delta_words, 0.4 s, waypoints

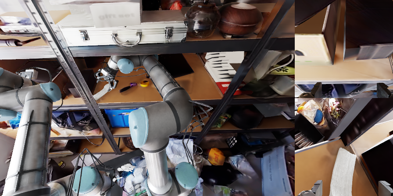R -313 579 632, -56 81 -17, -78 -44 44, 88. L -547 518 490, 1 88 48, 100 -2 1, 88. Camera 637, -2 74 67, 100 2 0

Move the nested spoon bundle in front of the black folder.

R left 8 down 2 near 7 tipnear 2 tipright 1
